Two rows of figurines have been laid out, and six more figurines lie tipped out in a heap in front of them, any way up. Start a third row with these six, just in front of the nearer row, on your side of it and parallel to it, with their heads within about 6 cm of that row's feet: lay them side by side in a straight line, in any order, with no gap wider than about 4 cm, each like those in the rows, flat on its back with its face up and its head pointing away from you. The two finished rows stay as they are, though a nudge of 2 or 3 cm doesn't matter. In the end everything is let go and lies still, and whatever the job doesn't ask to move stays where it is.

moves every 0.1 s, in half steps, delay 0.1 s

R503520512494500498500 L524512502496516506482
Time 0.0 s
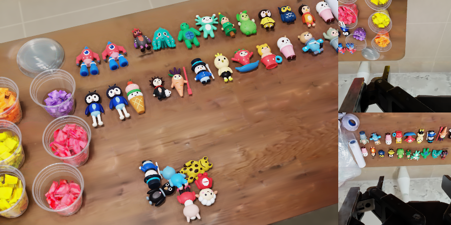C561 R570618368485587546404499472088e601577221 L399622316488590542404500473088e455575179

R504540522488500497500 L550524506491532513482
R507564539482500495500 L598546510482562525482
R510580553477500492500 L637562513475586532500
R513590563475498490500 L663574513471604536500
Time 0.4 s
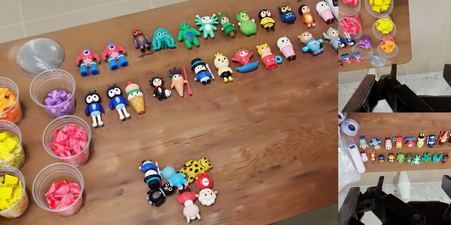C561 R570624369486590542404498473088e600573225 L406626317489591540401493490070e452575178

R515590567473498488500 L672578512469612538500
R516586572473496488500 L672580512469618536500
R516584574473496488500 L669580514467620535500
R514582573475496488500 L667582518469620532500
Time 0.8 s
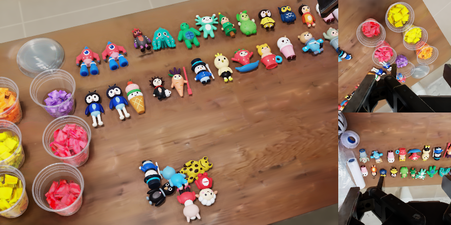C561 R572639376490595529404497474088e597561240 L432638319493595531414479545070e438572179

R512584573475496488500 L667582524469622530500
R512584573475496488500 L666580530472622526500
R512584573475494488500 L668578532472624524500
R512582573475494488500 L672578536474624522500
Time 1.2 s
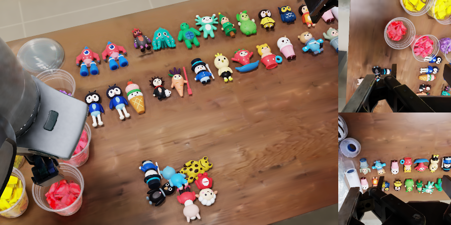C561 R573652384494599516404498474088e592552261 L457651320497598521460479589070e427562194

R512582571475496490500 L674578536474624518500
R509568563479496492500 L675580538475624514500
R506556555482496495500 L675582538475624510500
R501530538488496497500 L662576535477612506500
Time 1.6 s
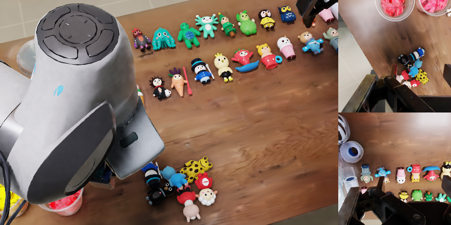C561 R575665392500600504404501473088e587549280 L482663322498599511523489597070e429552219

R496510524494498502500 L648570532480600502500
R493494511 L616552528484578499500
R492488503 L591536521486560497500
R492486499 L557516517492536495500
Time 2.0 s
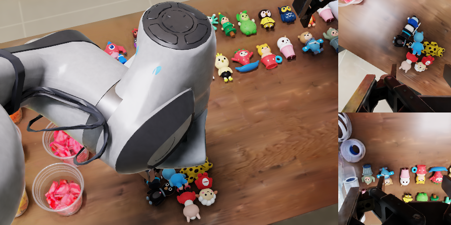C561 R576669396502600501404502472088e585550289 L502674326498600503566499575070e440549240

R492488497 L533502511496520496500
R494490498 L518492505498508496500
R496492498 L512490501498504496500
R498494498 L510490499
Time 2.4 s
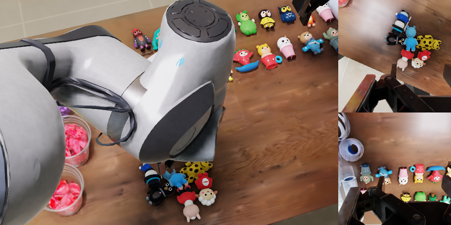C561 R576668396500600500404500472088e585550289 L506676328498600501574501568070e444550246

R498496498 L508490497
R498496496 L506492497
L504494496
L502494496
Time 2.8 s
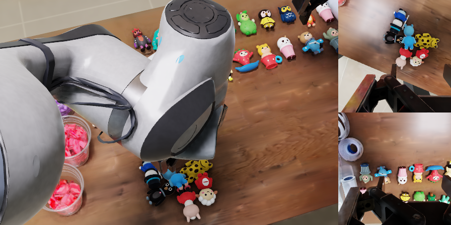C561 R575667396500600500404500472088e585550289 L507675328500600501575500567070e444550246

L500496496
L498496496
R500504498 L496498498
R500504498 L496498498
R500504498 L496498498
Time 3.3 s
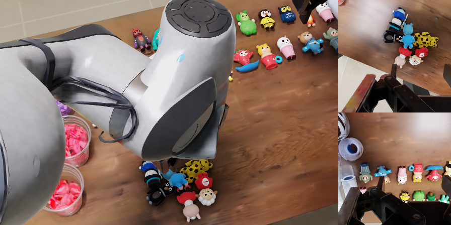C561 R575667396500600500404500472088e585550288 L508675327500600500575500567070e444550246

L498498498
hold
hold
hold
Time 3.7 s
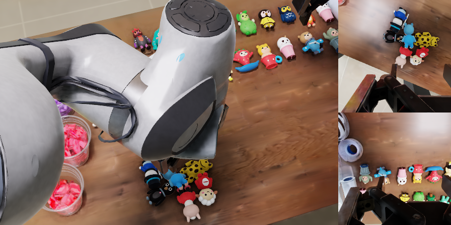C561 R575667395500600500404499472088e585550288 L508675327500600500575500567070e444550246

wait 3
L496524502489500491469
L492546503479500482469
L483590511462502469469
L476628520451502460486
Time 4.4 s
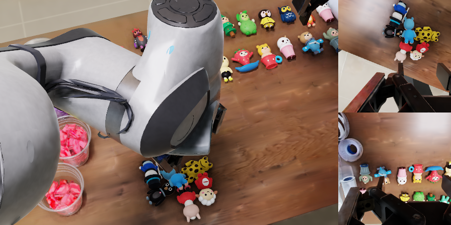C561 R575667396500600500404499472088e585550288 L508676326507599493575499566046e445551248

L476642526453500462500
L479638532458500468500
L494614528471500482500
L506590521479500490500
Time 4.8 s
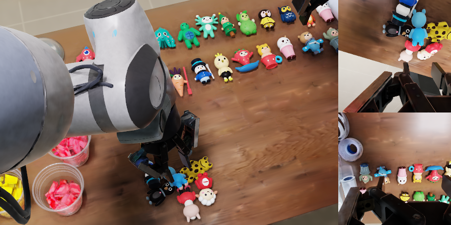C561 R575667396500600500404500472088e585550288 L504692326528592471575498566038e450555261

L513566511488500497500
L514552503494500500500
L510542499
L506540498
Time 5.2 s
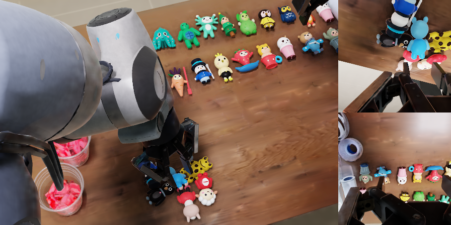C561 R575667396500600500404500472088e585550288 L506701327531588465576500565038e455559270

L502540502
L500540504
L498540506
L495538508
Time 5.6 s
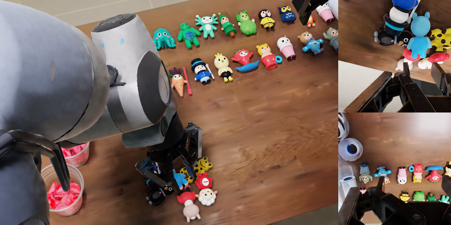C561 R575667396500600500404500472088e585550288 L508702325531588464576500565038e456560271

L495536508
L495534508
L493532509
L493532509
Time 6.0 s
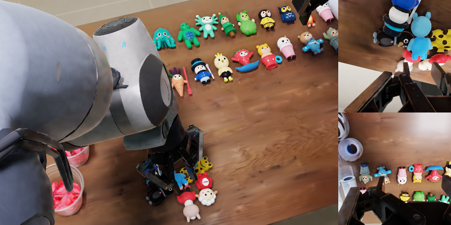C561 R575667396500600500404500472088e585550288 L508703325531588463576500565038e457561272

L493530509
L493530509
L493528509
L493526507
L494518505
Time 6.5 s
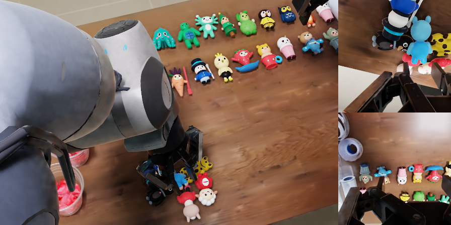C561 R575667396500600500404500472088e585550288 L508706325530588465576500565038e458561273

L498508504
L500500504
L504494504
L502494502
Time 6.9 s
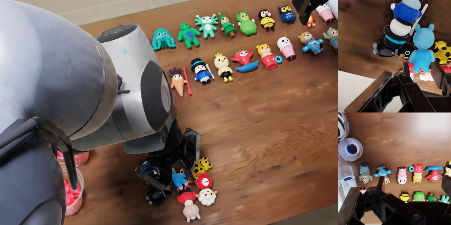C561 R575667396500600500404500472088e585550288 L507708326530589465575501566038e458562274

L502496500
L500496496
L498498496
L498498496
L498498496
L498498496
L498498496
L498498496
L498498496
L498498496
L498498496
L498498496
L498498496
L498498496
L498496498
L500496498
L500496500
L500494498
L500494496
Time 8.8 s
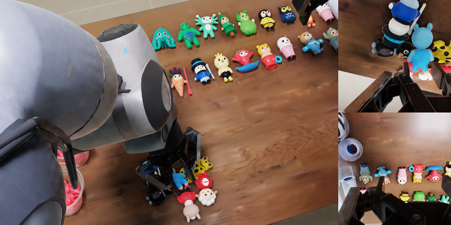C561 R575667396500600500404500472088e585550288 L508708326530588465575500566038e458562274

L500494496
L500496496
hold
hold
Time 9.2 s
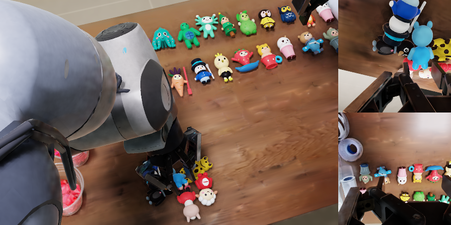C561 R575667396500600500404500472088e585550288 L508707326531588465575500566038e458562274

L500500498500498500462
L500502500500498500462
L502500500500498500462
L502502500500500500472
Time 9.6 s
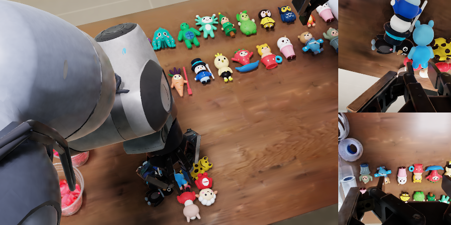C561 R575667396500600500404500472088e585550288 L507707325531588465575500566028e457562273

L502502502500500500472
L500502502500500500472
R487498493497514510460 L500476502
R473496486492530519460 L500452502
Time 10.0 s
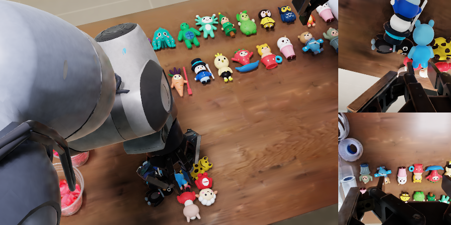C561 R575667396499600500404499473086e585550288 L508707325531588465575500566027e457561272

R444492471483558541460 L499418512499488492490
R423488458473578556473 L496390524499476486476
R412484451459590563488 L488384547497450468481
R410480448450594566500 L483390565494430451489
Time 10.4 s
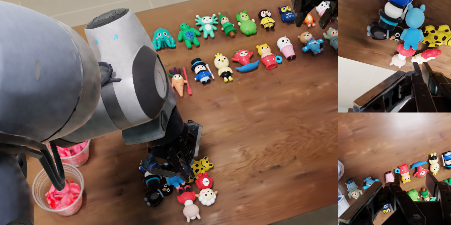C561 R566667392479598495402479502045e585550288 L510696328538586467570496571006e454558269

R406478448438594565500 L476402574487420439500
R500500500500500500500 L500500500500500500500
R500500500500500500500 L500500500500500500500
R503500510506492495500 L519510493501510508500
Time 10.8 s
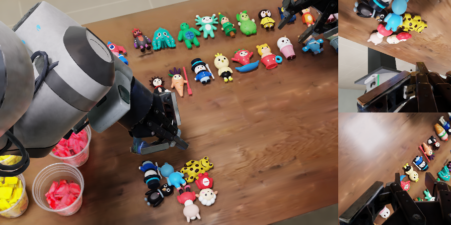C561 R558665386455588489416462539044e586550288 L507684335563574479545487588000e446555264

R492496503 L518506503502504506500
R494496503 L505506512
R496496504 L501506516502500506500
R496496504 L501506516502500506500
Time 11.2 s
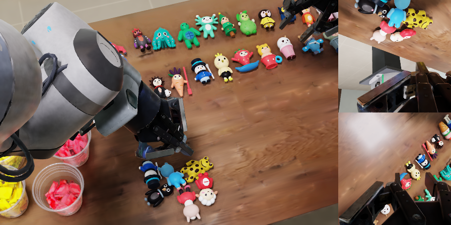C561 R558666387456589489415463538044e586550288 L509684333562575477548487587000e447555263

R494496503 L505510512511508513540
R496496504 L511516507518516522540
R496496504 L523524494531536537540
R498496504 L531528485540550549535
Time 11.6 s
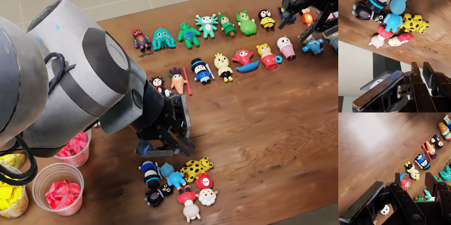C561 R558665387456589489415463537044e586550288 L510686334556580479553485584020e448555263

L540526479544564556522
L544524480543570560509
L542524479537574561500
L539526485531576563500
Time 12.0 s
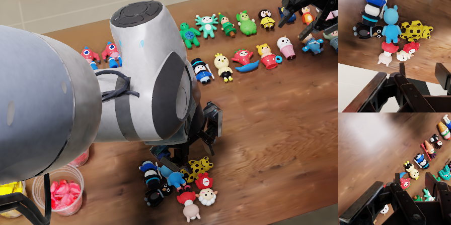C561 R558665387456589489415463537044e586550288 L515690330523596485580490559049e453555260

L535530493521568556500
L530534496512558551500
L520534502505544543500
L511532507501534536500
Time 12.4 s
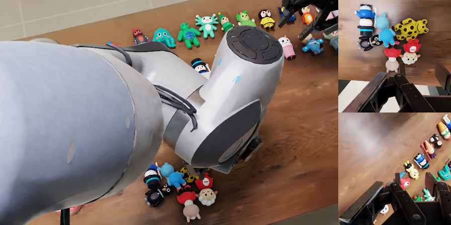C561 R558665387456589489415462537044e586550288 L521692327492600496596509528049e459556260

L503524510500520524500
L497518512499510516500
L493512511499506510500
L489508509499504510500
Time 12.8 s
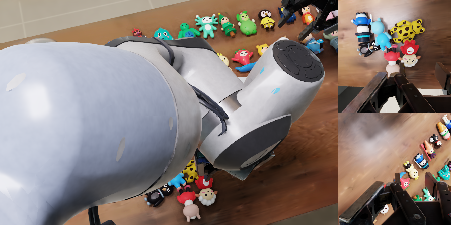C561 R557665387456589489415462537044e586550288 L523694327483598498597517519049e464559263

L489506507497502508500
L489506507497502508500
L493508507500502506500
L495508508
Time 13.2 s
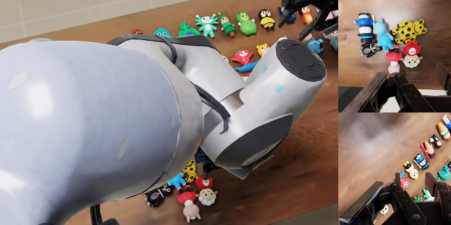C561 R557665387456589489415462537044e586550288 L522694327480598498596520518049e464559263

L498508506
L498504502
hold
hold
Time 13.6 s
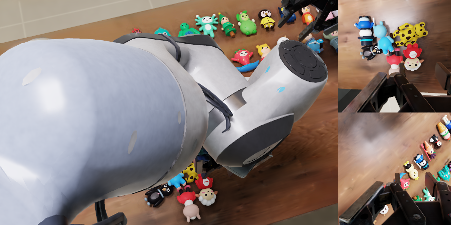C561 R557665387456589489415462537044e586550288 L522696328479598498596521517049e465560265

L500496500
L500496498
L500496498
L498496498
L498496498
L498496498
L498496498
L498496498
L498496498
L498496498
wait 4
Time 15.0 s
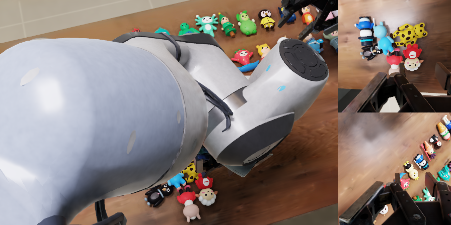C561 R557665387456589489415462537044e586550288 L522695328479598498596521517049e465560264

hold
L498502498
L490522501498500498495
L481542507496500498495
L479556508
L483564515497500494500
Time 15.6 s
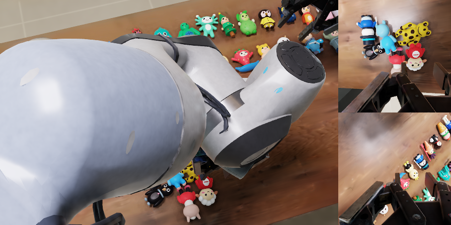C561 R557665387456589489415462537044e586550288 L520697327478598497596522518044e465560265

L493556515498502494500
L497554514498502494500
L501548512498504494500
L505540512498504494500
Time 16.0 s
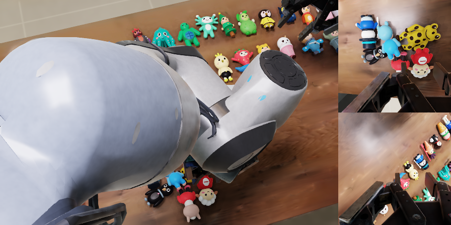C561 R557665387456589489415462537044e586550288 L517703327479598496596521519044e466561267

L505538512500504496500
L503536514500504496500
L503534514
L503536514
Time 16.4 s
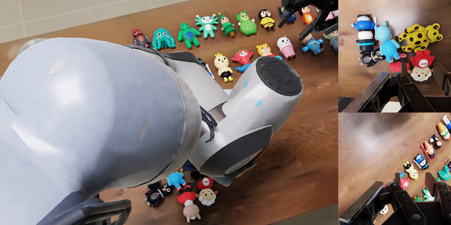C561 R557665387456589489415462537044e586550288 L517706327479598496596521518044e467562268

L503536514
L503534512
L503530512
L503528512
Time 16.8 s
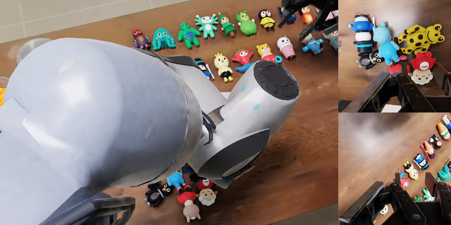C561 R557665387456589489415462537044e586550288 L517708327479598496596521518044e467563269

L503526514
L503522514
L505522514
L505520514
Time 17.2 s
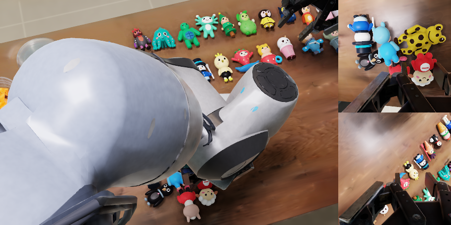C561 R557665387456589489415462537044e586550288 L516709327479598496596521518044e468564270

L505520514
L505520512
L503518510
L503514508
L503506506
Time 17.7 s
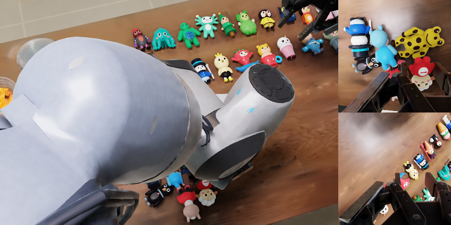C561 R557665387456589489415462537044e586550288 L517711328480598497596520518044e468564271

L504500504
L504500502
L504498500
L504498500
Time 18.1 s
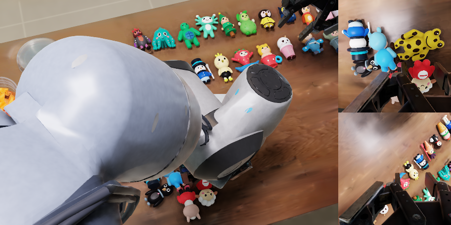C561 R557665387456589489415462537044e586550288 L517711329481598497597520517044e469565271

hold
hold
hold
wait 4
L498500498498500500460
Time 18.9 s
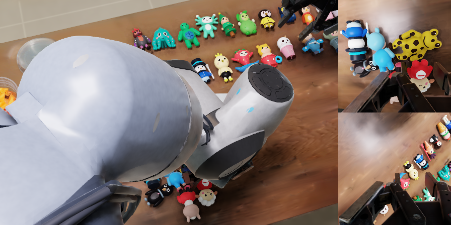C561 R557665387456589489415462537044e586550288 L517711329481598497597519517044e469565271

L498500500498500500460
L498500500498500500460
L498500498498500500463
L500500498500500500463
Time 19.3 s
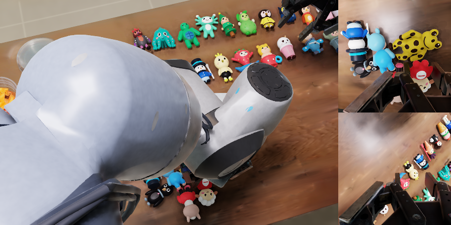C561 R557665387456589489415462537044e586550288 L517711329481598497597519517037e469565272

L500500496500500500463
hold
L500476498
L500450498
L504426500502486500490
L508404501506472498490
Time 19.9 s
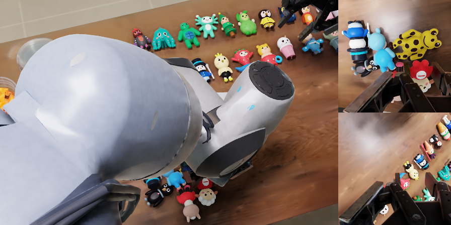C561 R557665387456589489415462537044e586550288 L517709329480598496596520517037e468564270

L518420501518432497490
L526444500528398498490
L532470503532374497490
L536488507534362497490
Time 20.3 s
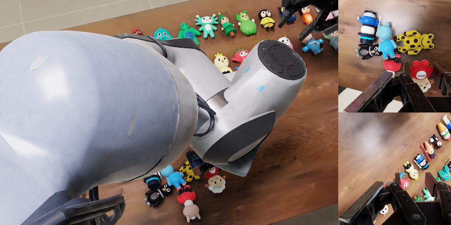C561 R557665387456589489415462537044e586550288 L520700331482598498586517549037e465561267

L538494521537356495490
L541496537539354493490
L542500550539354489490
L541504560539352487490
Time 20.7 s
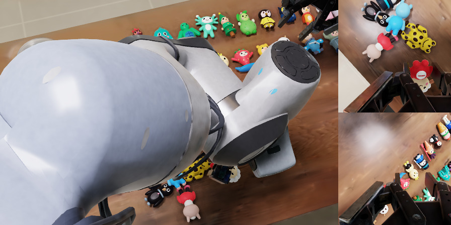C561 R557665387456589489415462537044e586550288 L524698333482598502531504595037e467562266

L539506567539354485490
L538506573539354485490
L537504581538354483490
L537504587538354481490
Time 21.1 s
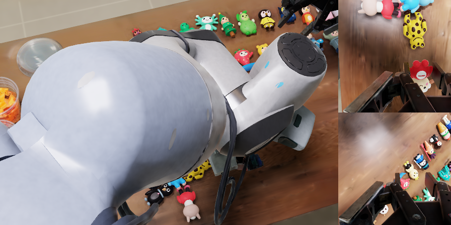C561 R557665387456589489415462537044e586550288 L528698341484598508457486589037e472564267

L536504595536354477490
L534504599536354475490
L532504605534358473490
L531502611534360473490
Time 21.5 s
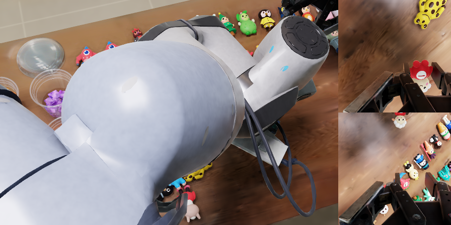C561 R557665387456589489415462537044e586550288 L531699354485598513407482533037e478569269

L528514597530386476490
L525524582524410480490
L522542554517446487490
L519552534513468491490
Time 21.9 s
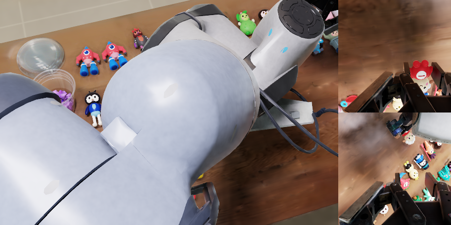C561 R557665387456589489415462537044e586550288 L532701366487598516403491476037e483575272

L516548519510484495490
L515542513508490495490
L513530511506492497490
L513524509506494497490
